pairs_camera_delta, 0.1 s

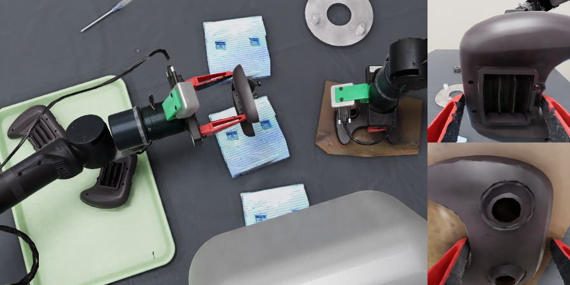R 305 -63 1017, 2 22 98, 0 -98 22, 68. L 30 -71 840, 95 -30 7, 31 93 -20, 64. Camera 1002, 0 -22 -98

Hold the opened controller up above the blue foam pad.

R: position x=-4 y=+1 z=+1 rotation rx=-0.1 ry=-0.5 rz=-0.4 grip=+20 | L: position x=+0 y=+0 z=+0 grip=-41
